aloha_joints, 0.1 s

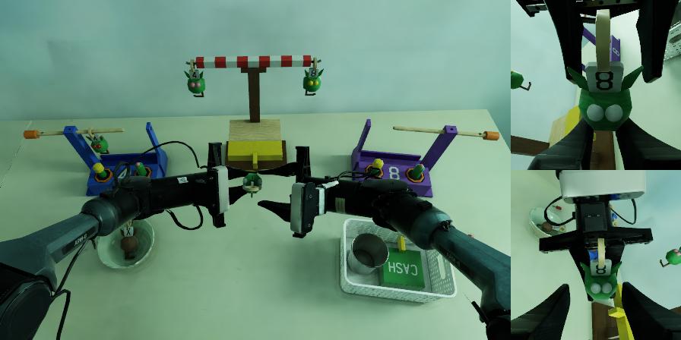R joints 18 97 -55 -83 -49 13, 342 -24 225, 33 88 -33, 75 -3 66, 53. L joints -18 105 -59 80 -45 -5, 378 9 196, 37 -86 -36, -71 -1 -71, 23. Camera 16 -12 766, 56 1 -83, 0 -100 -2
[-0.313, 1.825, -1.037, 1.398, -0.792, -0.093, 0.23, 0.319, 1.689, -0.954, -1.453, -0.851, 0.220, 0.53]

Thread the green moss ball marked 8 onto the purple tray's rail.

[-0.313, 1.825, -1.037, 1.398, -0.792, -0.093, 0.13, 0.350, 1.709, -0.975, -1.401, -0.815, 0.186, 0.55]
